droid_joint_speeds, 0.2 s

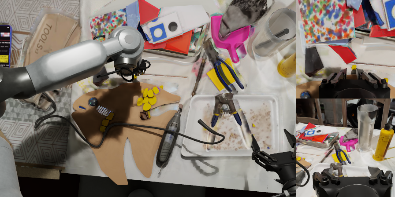R joints 43 -63 -107 138 40 -21 -18, 284 -337 199, 76 20 -61, 25 -97 -1, 89. L joints -2 -63 60 -81 -150 25 -75, 451 64 35, 0 0 -100, 13 -99 0, 25. Camera 169 -16 1230, 17 2 -99, 10 -100 0

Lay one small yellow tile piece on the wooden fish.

[0.00, 0.00, 0.00, 0.00, 0.00, 0.00, 0.00, 0.00, 0.02, -0.05, 0.02, 0.05, 0.02, -0.01, 0.03, 0.72]
